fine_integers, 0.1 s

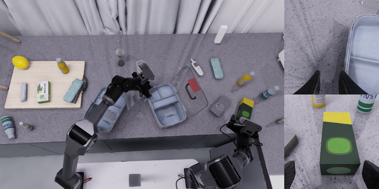R 246 -542 45, 80 -36 -48, -42 -91 -3, 85. L 427 -86 94, 31 -57 -76, -88 -48 1, 22. Camera -1 0 1013, 38 -5 -92, -4 -100 4
24558,-54187,4492,24851,-5682,14742,8498,42745,-8622,9351,22853,-13495,8326,2247

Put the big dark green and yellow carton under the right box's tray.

24443,-55373,6075,24241,-5750,14937,8372,41828,-9112,12402,22289,-13539,8794,2173
